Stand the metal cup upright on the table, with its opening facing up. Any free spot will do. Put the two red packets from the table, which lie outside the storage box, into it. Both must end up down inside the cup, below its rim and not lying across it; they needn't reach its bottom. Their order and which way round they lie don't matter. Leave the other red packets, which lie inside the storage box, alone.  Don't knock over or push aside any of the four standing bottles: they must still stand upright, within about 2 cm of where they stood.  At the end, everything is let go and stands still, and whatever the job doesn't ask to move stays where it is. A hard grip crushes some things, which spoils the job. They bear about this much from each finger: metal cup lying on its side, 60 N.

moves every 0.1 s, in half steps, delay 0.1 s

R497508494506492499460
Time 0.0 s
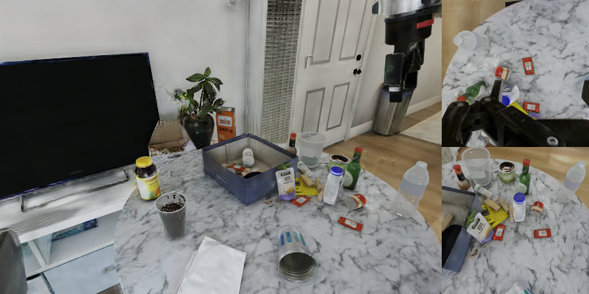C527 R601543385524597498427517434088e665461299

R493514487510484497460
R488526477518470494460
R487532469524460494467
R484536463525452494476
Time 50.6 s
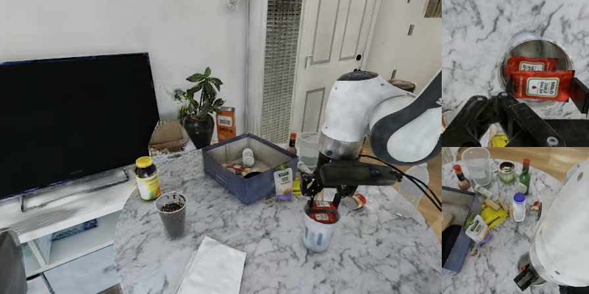C527 R565615380500600508400500504064e631465333

R505500493
R505500493
R505500493
R507500493
R508500495
R508500497
R508498499
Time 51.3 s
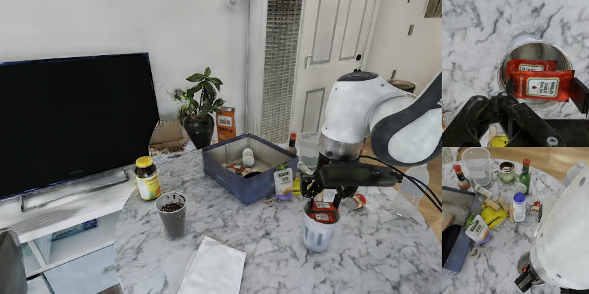C527 R565615380500600507400500504064e631465333

R506498499
R504496502
R504496502
R502496502
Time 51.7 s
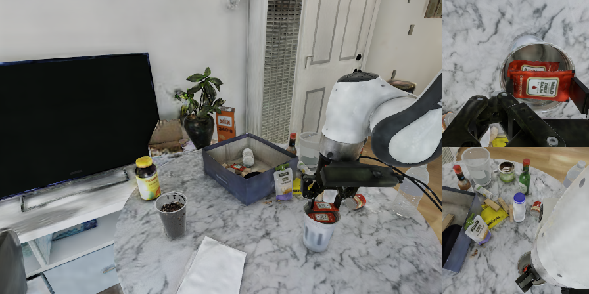C527 R566616379500600507400500504064e631465333

R502496500
R500496500
R500496500
R500496500
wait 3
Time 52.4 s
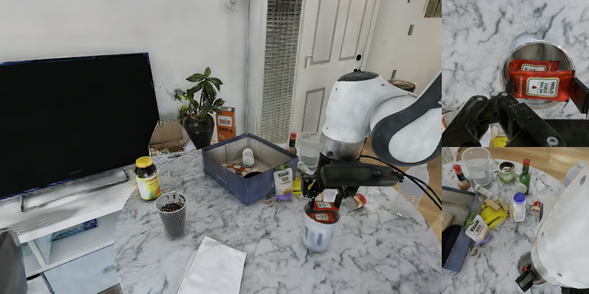C527 R566615380501600507400500504064e632465333

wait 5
R500506504
R501512506
R503518508
R501524508
R499528508
R495534507
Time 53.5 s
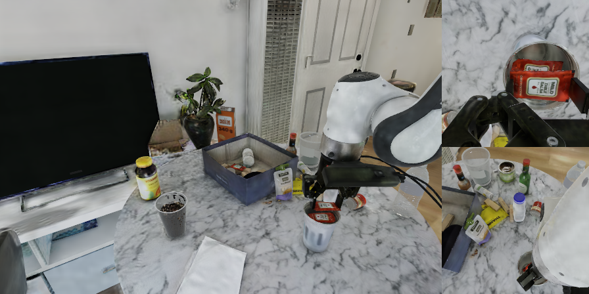C527 R567616380501600508400501503064e632465333

R493530507
R491526507
R489520507
R489518507
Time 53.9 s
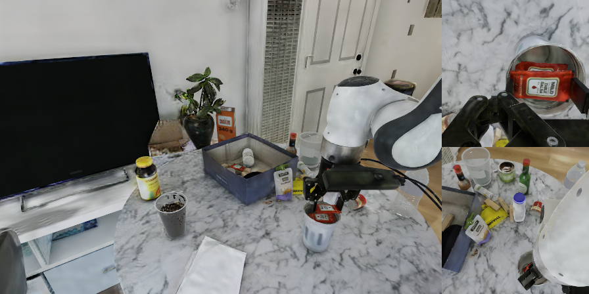C527 R568618379502600507400502503064e631466334

R489516509
R491514507
R490512505
R490506503
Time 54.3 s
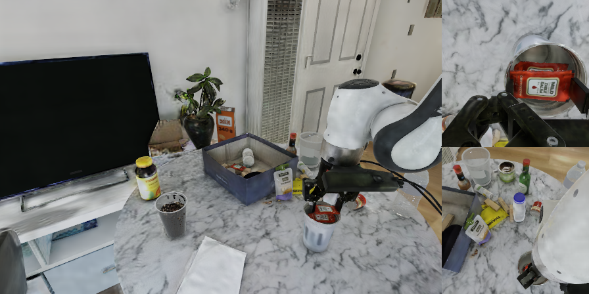C527 R567619380501600507400500504064e630467335

R492502501
R494498501
hold
hold
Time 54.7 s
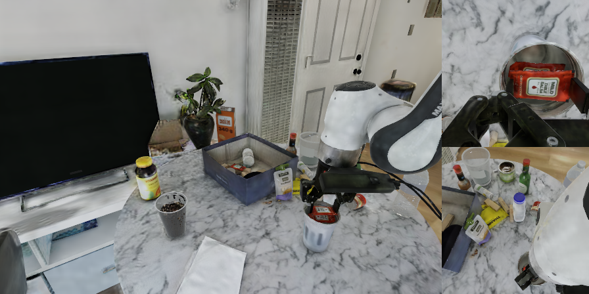C527 R566620380500600507400500504064e629467337

R504498500
R504498500
R504498500
R504498498
R504498498
R504498498
R504498498
R504498498
R504498498
R504498498
R504498498
R504498498
R504498498
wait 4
R500496500500500500514
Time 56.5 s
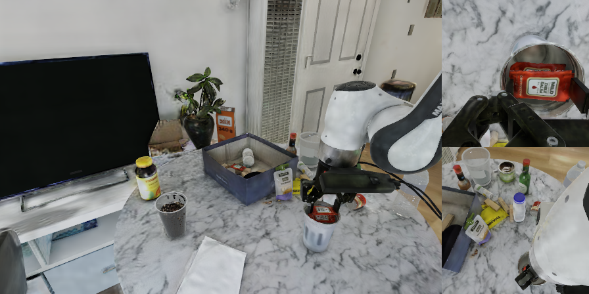C527 R566620380501600507400500504064e629467336

R500498500500500500511
R500498500500500500511
R500500500500500500506
hold
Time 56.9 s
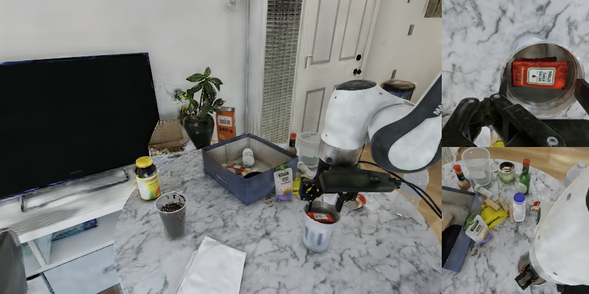C527 R566620380501600507400500504075e629467336

hold
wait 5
R498484500
R498464500
R498436500
